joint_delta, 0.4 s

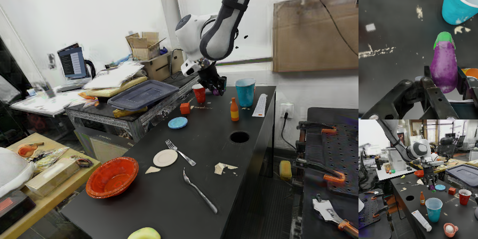R joints -15 22 3 -121 -38 136 -63, 535 -195 126, -10 -40 -91, -98 20 2, 35. Camera 231 536 452, 53 -70 -47, -84 -49 -22

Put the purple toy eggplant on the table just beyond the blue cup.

R478546462494438584502465
